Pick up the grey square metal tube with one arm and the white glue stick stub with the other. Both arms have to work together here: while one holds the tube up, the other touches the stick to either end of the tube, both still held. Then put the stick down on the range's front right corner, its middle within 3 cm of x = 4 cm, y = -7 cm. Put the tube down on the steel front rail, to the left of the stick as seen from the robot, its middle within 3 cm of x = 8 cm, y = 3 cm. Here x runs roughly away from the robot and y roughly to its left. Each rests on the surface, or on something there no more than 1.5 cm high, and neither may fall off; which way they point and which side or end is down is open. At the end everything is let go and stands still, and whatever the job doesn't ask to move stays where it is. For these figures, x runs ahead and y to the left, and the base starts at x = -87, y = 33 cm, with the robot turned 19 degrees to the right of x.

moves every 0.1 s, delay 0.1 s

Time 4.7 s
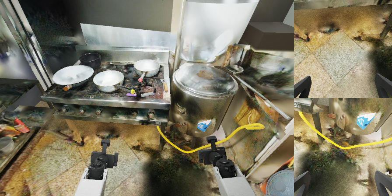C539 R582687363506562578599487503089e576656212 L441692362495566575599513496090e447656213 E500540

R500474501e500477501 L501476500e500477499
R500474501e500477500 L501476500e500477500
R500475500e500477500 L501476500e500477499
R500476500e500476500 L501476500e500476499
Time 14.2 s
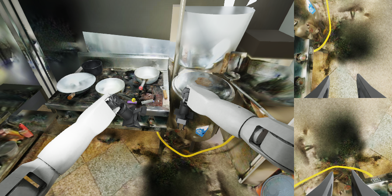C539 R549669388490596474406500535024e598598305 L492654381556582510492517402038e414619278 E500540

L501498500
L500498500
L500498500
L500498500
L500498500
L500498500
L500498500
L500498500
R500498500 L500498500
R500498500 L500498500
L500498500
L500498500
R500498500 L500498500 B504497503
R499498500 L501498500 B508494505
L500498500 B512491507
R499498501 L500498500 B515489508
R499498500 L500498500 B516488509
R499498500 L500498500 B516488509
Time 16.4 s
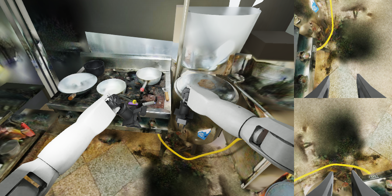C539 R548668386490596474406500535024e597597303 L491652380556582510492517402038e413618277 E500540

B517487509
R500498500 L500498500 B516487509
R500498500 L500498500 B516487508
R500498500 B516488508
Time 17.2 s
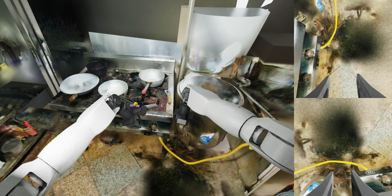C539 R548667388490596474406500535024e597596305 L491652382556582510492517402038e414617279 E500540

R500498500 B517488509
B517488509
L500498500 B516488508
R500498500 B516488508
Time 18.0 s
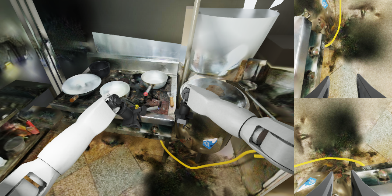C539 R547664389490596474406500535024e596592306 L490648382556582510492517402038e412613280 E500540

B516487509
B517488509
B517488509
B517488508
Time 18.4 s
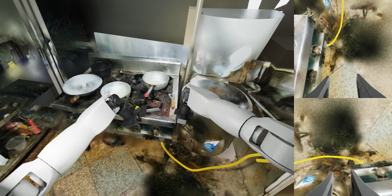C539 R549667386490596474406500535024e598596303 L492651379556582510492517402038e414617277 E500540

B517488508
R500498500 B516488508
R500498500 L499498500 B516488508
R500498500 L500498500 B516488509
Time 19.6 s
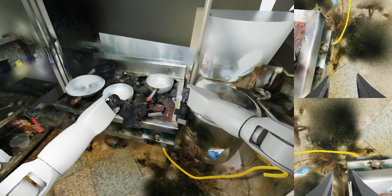C539 R550666388490596474407500536024e598595304 L492651382556582509491517402038e414616280 E500540

R499498500 L500498500 B516487509
R500498500 B516487508
L500498500 B516487508
L499498500 B516488508
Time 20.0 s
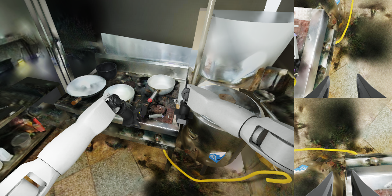C539 R547669387490596474407500536024e596598303 L490654380556582509492517402038e412619278 E500540

L500498500 B516488508
R499498500 B516488509
B516488509
B517487509
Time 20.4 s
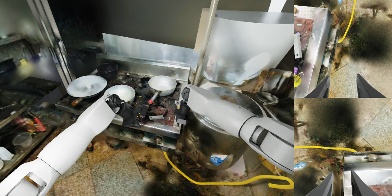C539 R544667386490596474407500536024e592596303 L486652380556582509491517402038e408617278 E500540

L500498500 B517487508
L500498500 B517487508
R500498500 B516488508
L500498500 B516488508
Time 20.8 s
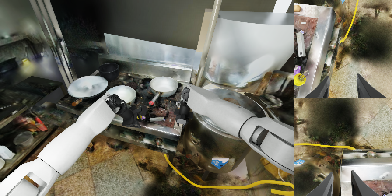C539 R547666387490596474406500535024e596595305 L489651380556582510493517402038e413616277 E500540

B516488509
B516488509
R500498500 L500498501 B516487509
B516487508
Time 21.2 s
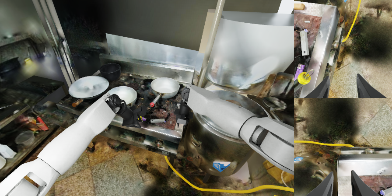C539 R547664387490596474406500535024e596593304 L490649380556582510492517402038e412614277 E500540

L500498500 B516487508
R501498501 L500498500 B516487508
L500498500 B517488509
R500498500 B517488509
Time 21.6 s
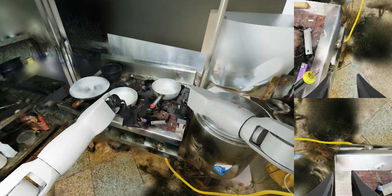C539 R544664385490596474407500536024e592592301 L487648379556582509491517402038e408614277 E500540

R500498500 B517488509
R500498500 L500498500 B516488509
R500498500 B516487508
R500498500 L500498500 B516487508
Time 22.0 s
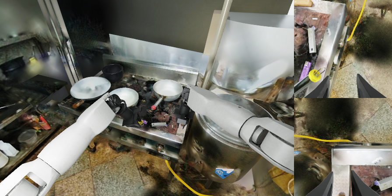C540 R550669387490596474406500535024e599598304 L493654380556582510492517402038e415619278 E500540

R500498500 B516487508
R500498500 L500498500 B516487508
R500498500 B516488509
R500498500 B516488509
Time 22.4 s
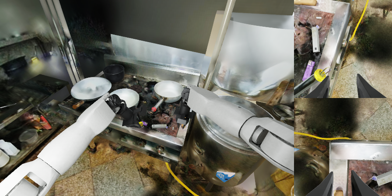C538 R548665395490596474407500536024e596594312 L490649389556582509491517402038e412615286 E500540

R500498500 L500498500 B516488509
R500498500 L500498500 B516487508
B516487508
R500498500 L500498500 B516487508
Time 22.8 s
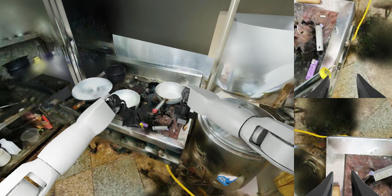C539 R550669385490596474406500535025e600598302 L493654378556582510492517402038e416619276 E500540

R500498500 B516487508
R500498500 L500498500 B516488509
B516488509
R500498500 L500498500 B516488509
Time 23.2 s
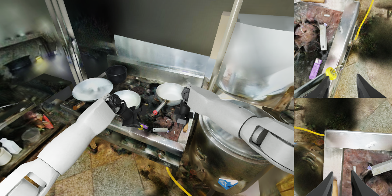C539 R546668387490596474407500536025e594597303 L488653380556582509491517402038e410618278 E500540

R500498500 L500498500 B516487509
R500498500 L500498500 B516487508
L500498500 B516487508
R500498500 B517487508
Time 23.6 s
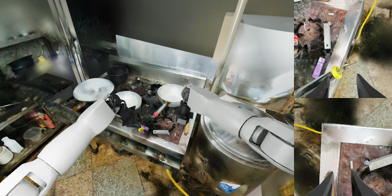C540 R546669386490596474407500536025e594598303 L488654380556582509491517402038e410619278 E500540

R500498500 L500498500 B517487508
B516487509
L500498500 B516487509
B516488509
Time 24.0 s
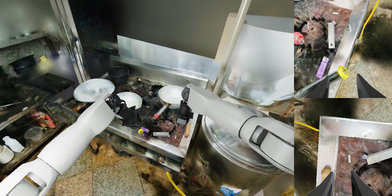C539 R549671387490596474406500535025e598599304 L491655381556582510492517402038e414620278 E500540

R500498500 B516488509
L500498500 B516488508
R500498500 B516487508
R500498500 B516487508
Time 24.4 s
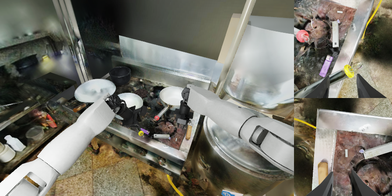C539 R547670387490596474407500535025e596599303 L489655380556582509492517402038e412620278 E500540

R500498500 B516487508
B516487509
B516488509
B516488509
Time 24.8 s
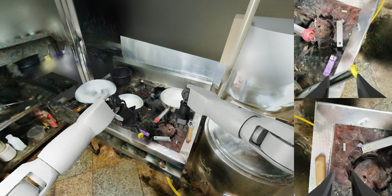C540 R548667384490596474407500536025e596596300 L491652378556582509491517402038e412617276 E500540

R500498500 L500498500 B512491506
L500498500 B508493503
R500498500 L500498500 B504496501
hold
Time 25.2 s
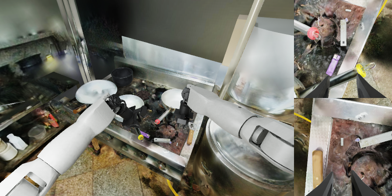C539 R545668386490596474406500535025e594597303 L488652380556582509492517402038e410618277 E500540

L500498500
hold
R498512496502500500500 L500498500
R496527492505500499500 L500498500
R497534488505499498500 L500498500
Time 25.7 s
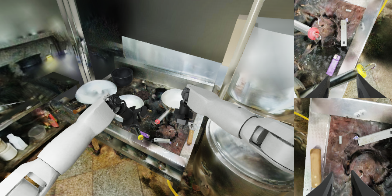C539 R544669387490597477407498536025e595597302 L488652380556582509492517402038e410618277 E500540

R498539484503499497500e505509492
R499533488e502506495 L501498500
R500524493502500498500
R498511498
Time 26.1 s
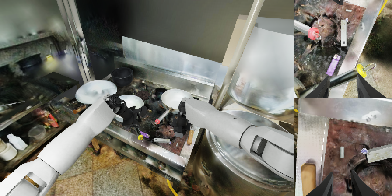C539 R544684381493598481406500535025e596602299 L488652380556582509492517402038e410618277 E500540

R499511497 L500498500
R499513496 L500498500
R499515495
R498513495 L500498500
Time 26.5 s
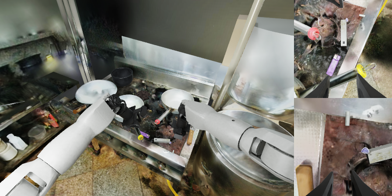C539 R544688382493598483406499535025e596603299 L488652380556582509492517402038e410618277 E500540

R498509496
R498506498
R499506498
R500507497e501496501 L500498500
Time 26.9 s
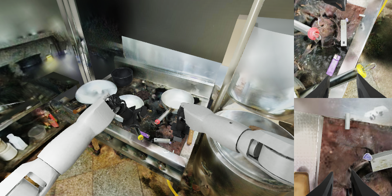C539 R543691381493598483407500536025e594604299 L488652380556582509492517402038e410618277 E500540

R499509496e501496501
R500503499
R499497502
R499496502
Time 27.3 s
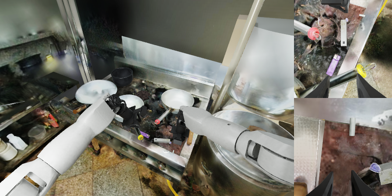C539 R543695379494598482406501535025e594604299 L488652380556582509492517402038e410618277 E500540

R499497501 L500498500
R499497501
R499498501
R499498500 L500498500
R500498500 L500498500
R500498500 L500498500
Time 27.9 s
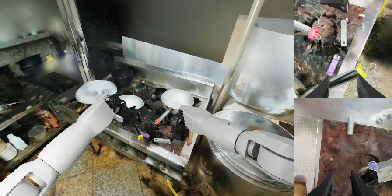C539 R543695379494598482406500535025e594604299 L488652380556582509492517402038e410618277 E500540

L500498500
R500498500 L500498500
R500498500
R501498500
R501498500 L500498500
R500498500 L500498500
hold
R500498500 L500498500
R501498500
R500498500 L500498500
R500498500
hold
R500498500 L500498500
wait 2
R500498500
R500498500 L500498500
R495493492
R490489484501501500500
R490490485
R495496486
R496500486499502499500 L500498500
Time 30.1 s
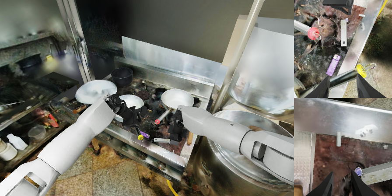C539 R538691376492598484406499535025e598604298 L488652380556582509492517402038e410618277 E500540

R495501485
R494502487500502500500 L500498500
R495502489
R496502491500502500500 L500498500
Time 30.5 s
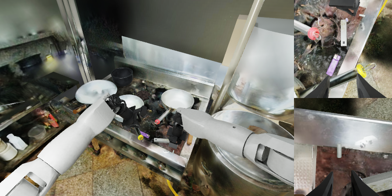C539 R537692372493598484407500538025e600604296 L488652380556582509492517402038e410618277 E500540

R498503492
R498503493 L500498500
R498502493500501500500
R498503493
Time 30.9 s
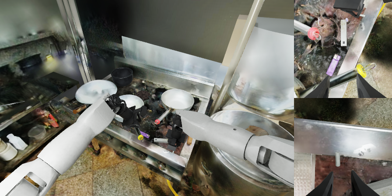C539 R535692369493599484408499540025e601605295 L488652380556582509492517402038e410618277 E500540

R499502495
R501501497 L500498500
R501500498 L500498500
L500498501
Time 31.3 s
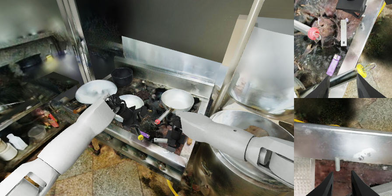C539 R534693368493599484408500540025e601606295 L488652380556582509492517402038e410618277 E500540

L500498500
L500498500
hold
L500498500
L500498500
hold
L500498500
hold
hold
L500498500
L500498500
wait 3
L500498500
L500498500
L500498501
R500498500 L500498500
L500498500
hold
L500498500
R502500499499498500500
R504502497499495500500 L500498500
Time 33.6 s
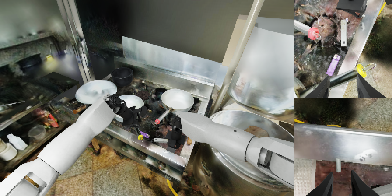C539 R534693368493598484408500540025e602606295 L488652380556582509492517402038e410618277 E500540

R503501498499495500500
R502501499 L500498500
R501502501 L500498500
R500503501
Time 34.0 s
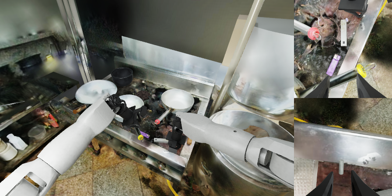C539 R535694367493598483407500536025e602606295 L488652380556582509492517402038e410618277 E500540

R500504500 L500498500
R499504499 L500498500
R497504499
R498504499 L500498500
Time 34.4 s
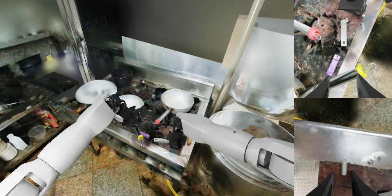C539 R536696367494598483407500536025e601607294 L488652380556582509492517402038e410618277 E500540

R498503500 L500498500
R499504500 L500498500
R500500500 L500498500
L500498500
